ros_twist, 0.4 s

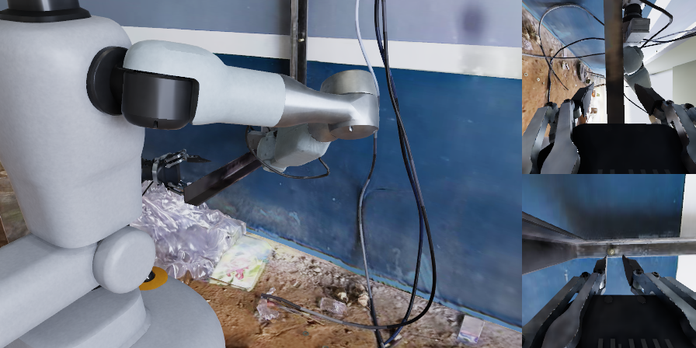R 718 -42 508, 94 34 0, 0 0 100, 26. L 343 -2 448, 45 -89 0, 0 0 100, 70. Camera -478 -712 955, 75 50 -42, 56 -83 0

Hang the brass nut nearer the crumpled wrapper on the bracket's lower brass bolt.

right_twist: {linear: {x: -0.024, y: -0.032, z: 0.014}, angular: {x: 0.00, y: 0.00, z: 0.00}}
right_gripper: {position: 0.027}
left_twist: {linear: {x: -0.015, y: 0.027, z: 0.000}, angular: {x: 0.00, y: 0.00, z: 0.00}}
left_gripper: {position: 0.070}
